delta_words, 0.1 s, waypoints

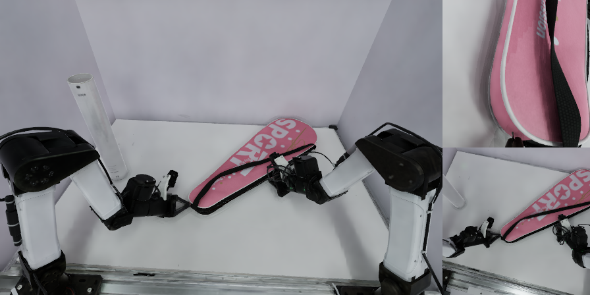R 212 657 569, -42 61 67, -83 4 -56, 16. L -103 649 445, 75 52 41, 67 -61 -44, 0. Camera 670, 2 66 75, 100 -2 0

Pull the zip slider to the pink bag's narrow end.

R left 37 up 4 near 31 tipnear 2 cw 1 tipleft 3 close 1 L right 1 up 1 away 1 tipaway 0
